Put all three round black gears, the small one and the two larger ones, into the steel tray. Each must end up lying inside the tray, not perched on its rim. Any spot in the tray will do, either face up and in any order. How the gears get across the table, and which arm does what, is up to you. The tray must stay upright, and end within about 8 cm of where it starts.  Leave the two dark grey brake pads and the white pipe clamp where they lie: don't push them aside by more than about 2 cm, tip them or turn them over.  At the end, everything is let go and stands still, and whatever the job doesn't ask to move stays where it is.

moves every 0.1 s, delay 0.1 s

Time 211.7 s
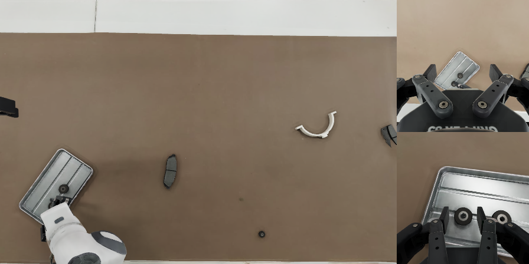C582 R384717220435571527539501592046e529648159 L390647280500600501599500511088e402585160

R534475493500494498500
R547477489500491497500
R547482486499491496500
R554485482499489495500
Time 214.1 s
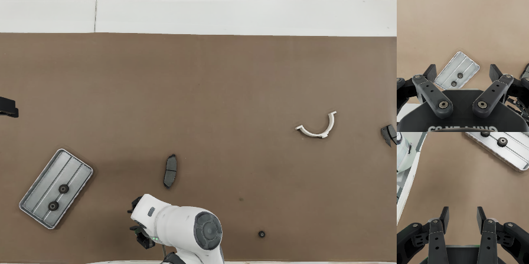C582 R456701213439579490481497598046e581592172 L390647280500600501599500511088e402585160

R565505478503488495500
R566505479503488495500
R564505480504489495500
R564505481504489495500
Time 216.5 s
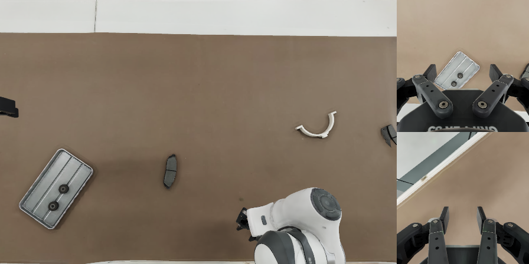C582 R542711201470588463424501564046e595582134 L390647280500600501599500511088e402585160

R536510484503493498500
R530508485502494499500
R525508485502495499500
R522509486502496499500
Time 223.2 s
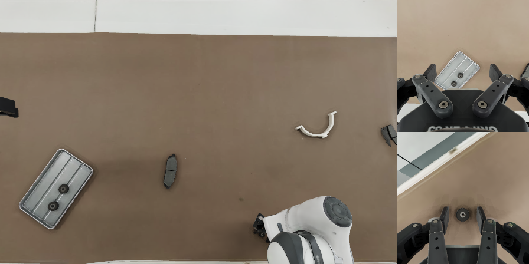C582 R557723197475590464419501559046e596582136 L390647280500600501599500511088e402585160

hold
hold
hold
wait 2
R502499500500500500460
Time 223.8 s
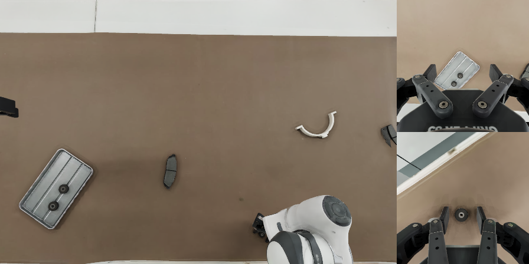C582 R557723197475590463419501558046e596582136 L390647280500600501599500511088e402585160

R502499500500500500460
R502499500500500500460
R501499499500500500469
R502500499499500500480
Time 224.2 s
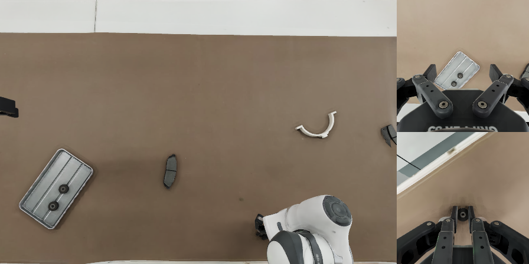C582 R557723197475590464419501559020e596582136 L390647280500600501599500511088e402585160

R502500499499500500480
R502500499499499500480
R501499498
R501499498
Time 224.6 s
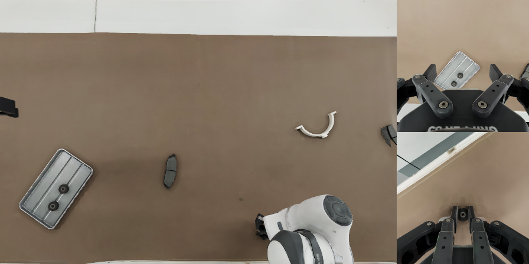C582 R557723197475590464419501559020e596582137 L390647280500600501599500511088e402585160

R501499498
R501499498
R501499498
R501499498
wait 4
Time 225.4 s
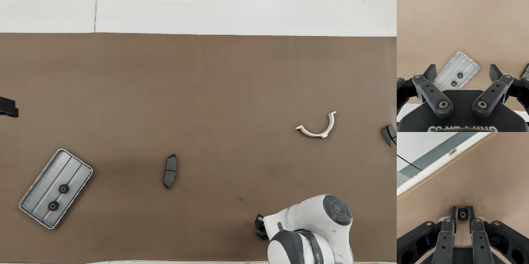C582 R557723197475589463419501558020e596582137 L390647280500600501599500511088e402585160

R499492501
R497485502
R491478504501502500490
R486473506501504499490
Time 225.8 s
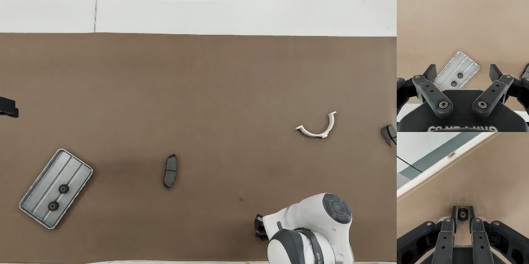C582 R555721197474589461418501558020e596582136 L390647280500600501599500511088e402585160

R477470509502509499490
R469470510502512500490
R466473508502512500490
R461477507501513501490
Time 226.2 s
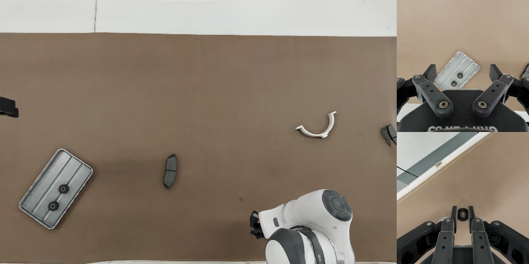C582 R549714201471588463422501563020e596582134 L390647280500600501599500511088e402585160

R457479507501514501490
R454481508501515502490
R452483510501516502490
R451486512501517502490
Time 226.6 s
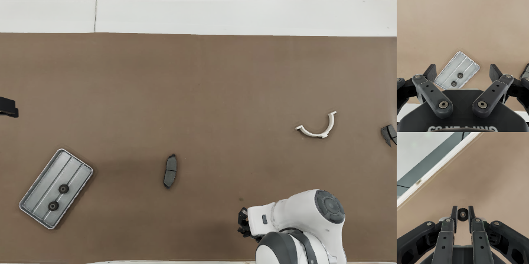C582 R537708203466588466430500571020e595583133 L390647280500600501599500511088e402585160

R451488514501517502490
R449491515500516502490
R448493515500516503490
R447495516499516503490
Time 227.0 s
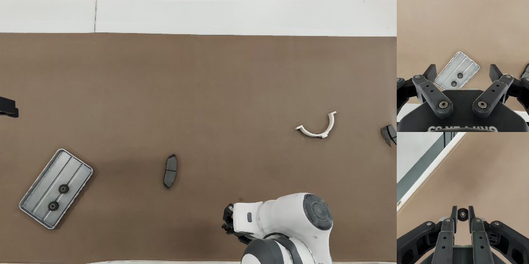C582 R524703207461588472440498580020e594583133 L390647280500600501599500511088e402585160

R447496516499517503490
R447497516499517504490
R446497516499517504490
R447497515499517504490
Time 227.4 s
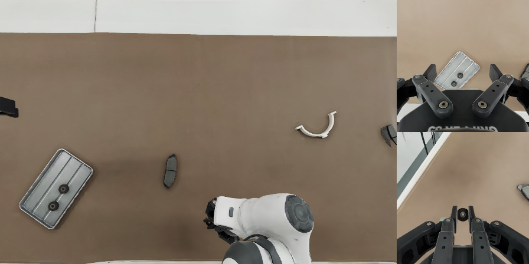C582 R510701211455587478452497588020e593583139 L390647280500600501599500511088e402585160

R446498515499517504490
R446498515499517504490
R446499515498517504490
R447499515498516504490
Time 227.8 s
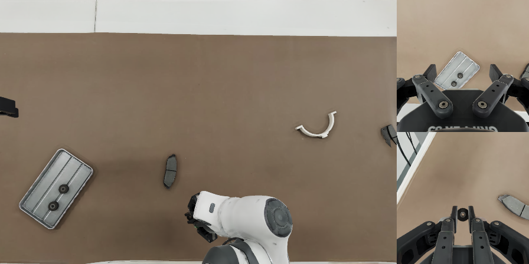C582 R496700215450585485465496593020e591583147 L390647280500600501599500511088e402585160

R448500516498516503490
R449502517499516503490
R448503517499516503490
R447504516499515503490
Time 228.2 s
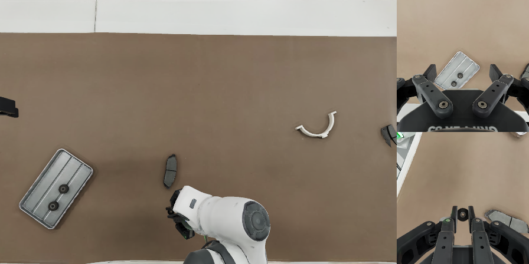C582 R481699220446584492479496598020e589585157 L390647280500600501599500511088e402585160

R447504516499515503490
R446504516499515503490
R447505517499515503490
R447506517499515503490
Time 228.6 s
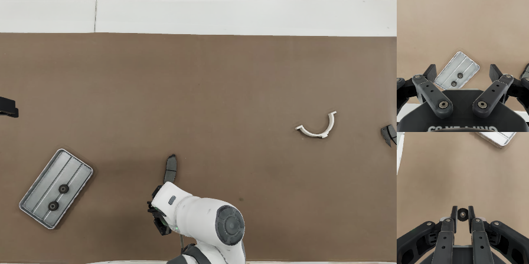C582 R467699224444583499492496600020e585589167 L390647280500600501599500511088e402585160

R447506517499516504490
R447506517500516504490
R446507516500515504490
R446507516500515503490
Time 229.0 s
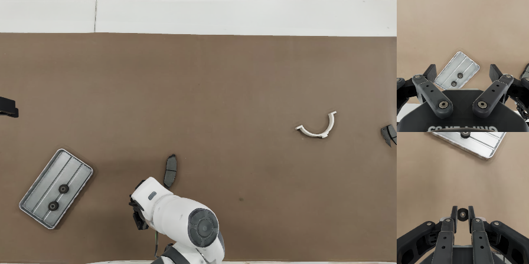C582 R453700228442581506507498600020e577595173 L390647280500600501599500511088e402585160

R445507516500515503490
R445507517501515504490
R444507517501515504490
R444508517502515504490
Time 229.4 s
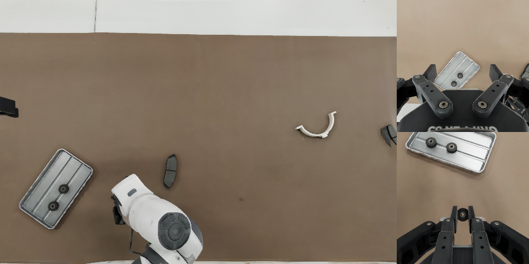C582 R440701233442581513521499598020e566601174 L390647280500600501599500511088e402585160

R444510517502514504490
R443511517502514504490
R443511516502514504490
R444514516502514504490
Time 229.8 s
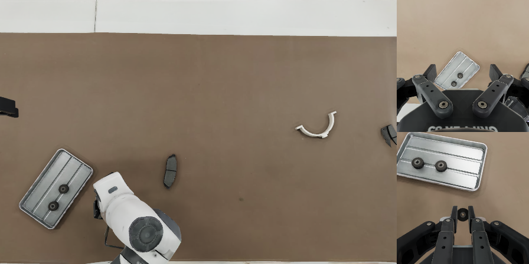C582 R425704238443579522536501593020e552611171 L390647280500600501599500511088e402585160

R444516515502514504490
R447516513502513503490
R459511509503509502490
R464511507503507502490
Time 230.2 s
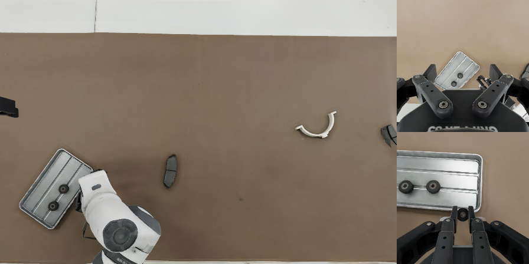C582 R412710242444578529548502588020e542623169 L390647280500600501599500511088e402585160

R470510505502506502490
R474510505502506502490
R478507503502505502490
R481507500502504501490
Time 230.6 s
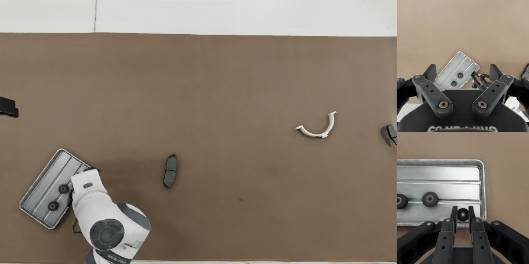C582 R407713244445577531552502585020e537631168 L390647280500600501599500511088e402585160

R484507498502502501490
R486506497
R487506497
R489507497
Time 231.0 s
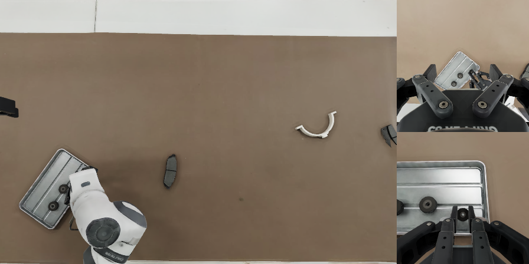C582 R404716245445577532553502585020e535636169 L390647280500600501599500511088e402585160

R489507497
R490506497
R491503497
R492500497
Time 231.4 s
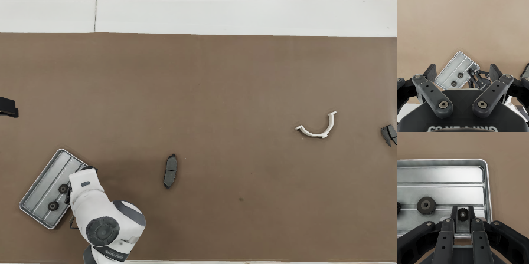C582 R403719245445577533553502585020e534639169 L390647280500600501599500511088e402585160

R492498496
R493497496
R494498496
R495499496
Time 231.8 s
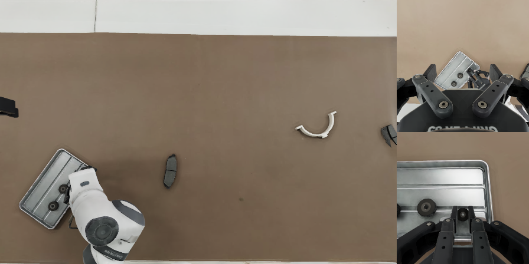C582 R402719245445577533553502584020e534640169 L390647280500600501599500511088e402585160

R496500496
R496500495
R496500495
R496500495
R496499495
R496499495
R496499496
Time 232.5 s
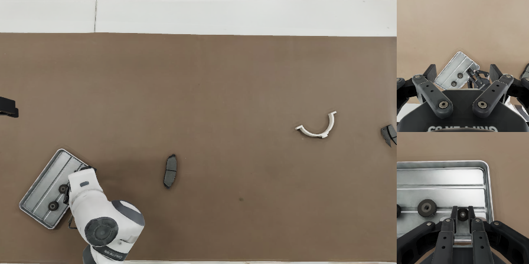C582 R402719245445577533554502584020e534640169 L390647280500600501599500511088e402585160

R497500497
R498500498
R498500498
R498499498
R498499498
R498499498
R498499498
R498499498
R498500498
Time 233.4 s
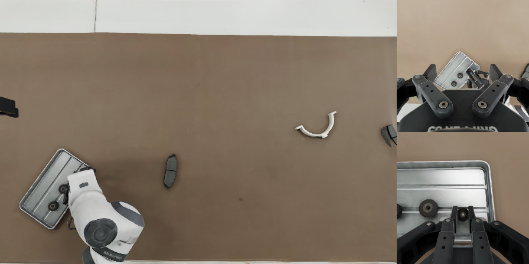C582 R402718245445577533554502584020e534640168 L390647280500600501599500511088e402585160

R498500498
hold
hold
hold
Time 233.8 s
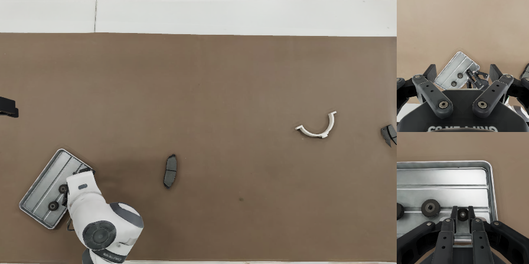C582 R401718244445577534554501584020e533641168 L390647280500600501599500511088e402585160

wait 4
R500500500500500500517
R500499500500500500517
R500490500500500500517
R501480500500500500512
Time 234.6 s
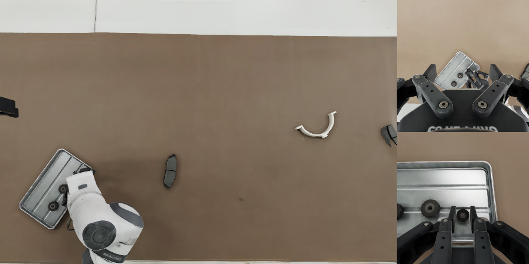C582 R401718244445576534554501584031e533641168 L390647280500600501599500511088e402585160

R505471497
R510464494
R518462490
R526464486
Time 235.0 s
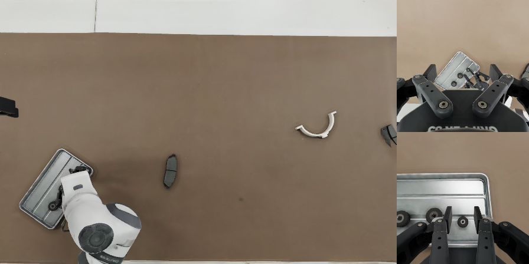C582 R400709245443574536554501584037e534637167 L390647280500600501599500511088e402585160

R536468481498500497500
R544470477497500497500
R551474472498500497500
R555476469498499497500
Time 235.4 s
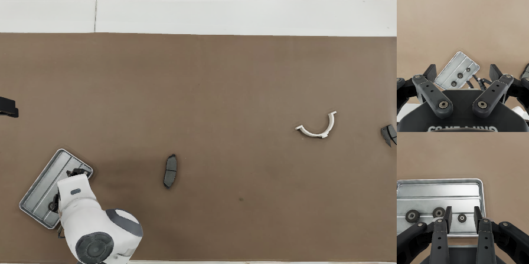C582 R404700243443574536555501584037e538627164 L390647280500600501599500511088e402585160

R554481470498499497500
R556485468499498497500
R556487468499498498500
R554490469499498498500
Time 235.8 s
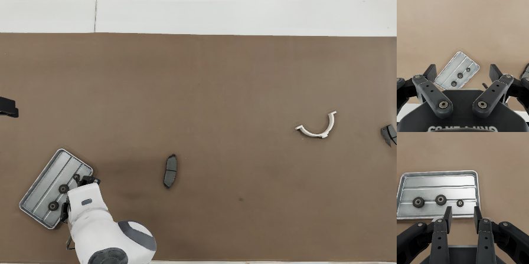C582 R415693238444575536556502583037e545614159 L390647280500600501599500511088e402585160

R544494473499497498500
R540495475499497498500
R535496477500497498500
R532497479500497498500
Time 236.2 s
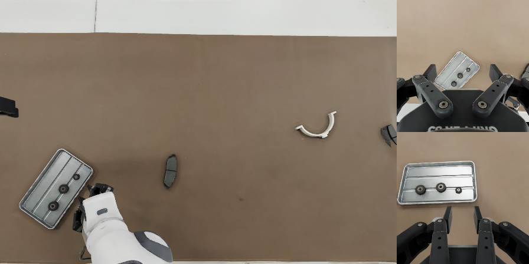C582 R424691233445576535556502583037e551605156 L390647280500600501599500511088e402585160

R529497480500497499500
R527497481
R525496482500497499500
R523496483500497499500
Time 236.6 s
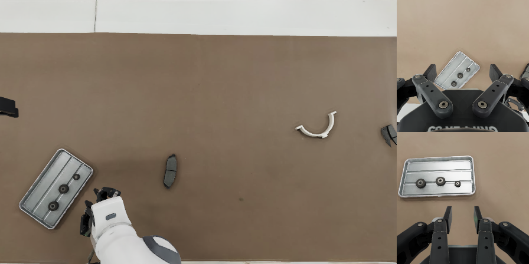C582 R429690231445576535556502583037e554602154 L390647280500600501599500511088e402585160

R522496483501497499500
R521496483501497499500
R520497484
R517498485
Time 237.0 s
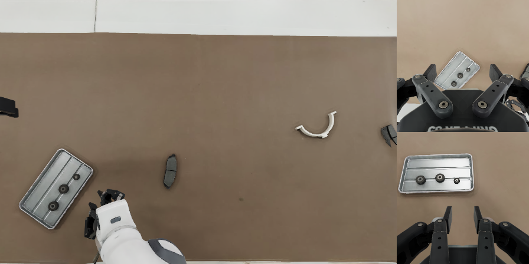C582 R432690230445576536556501583037e556600153 L390647280500600501599500511088e402585160

R515498487
R513498488
R512498489
R512498488
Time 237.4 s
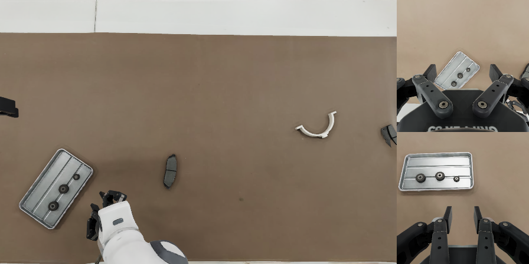C582 R433690229445576536556501583037e557599152 L390647280500600501599500511088e402585160

R511498488
R511498488
R511498488
R511498489
R511498489
R511499489
R510500491
R510501492
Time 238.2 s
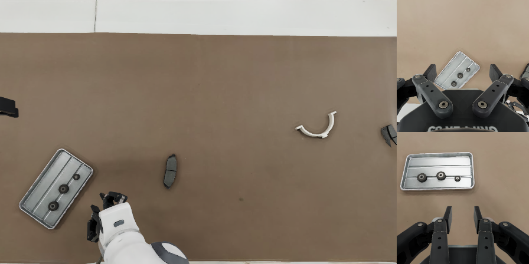C582 R434689228445576536555501583037e558599152 L390647280500600501599500511088e402585160

R509501492
R509501493
R509501493
R509501493
R509501493
R508501493
R507500493
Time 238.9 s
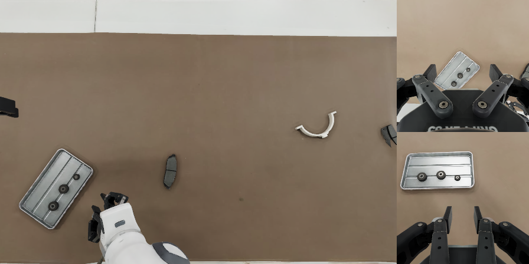C582 R434689228445576535555501583037e559598152 L390647280500600501599500511088e402585160

R505499494
R503499496
R503500497
R502500498
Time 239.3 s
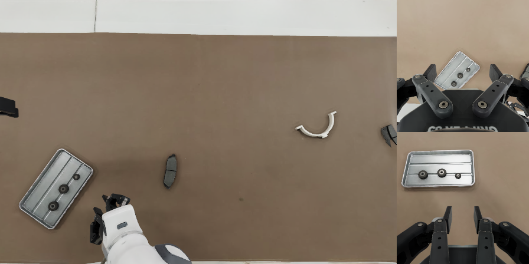C582 R436689227445576535555501584037e560597152 L390647280500600501599500511088e402585160

R502501498
R502500498
R502500498
R502500498
R502500498
R501500498
R501500498
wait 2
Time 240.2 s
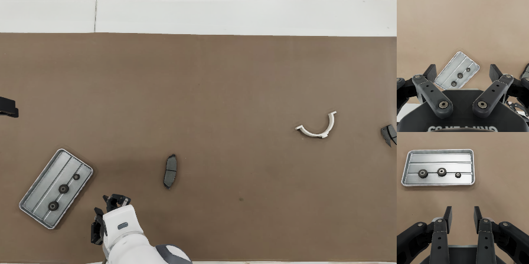C582 R436689227445576535554501584037e560597152 L390647280500600501599500511088e402585160

hold
hold
hold
hold
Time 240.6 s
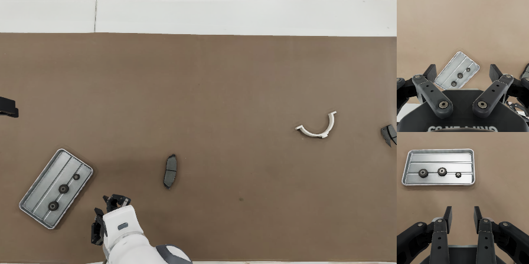C582 R436689226445576535554501584037e560597152 L390647280500600501599500511088e402585160

done
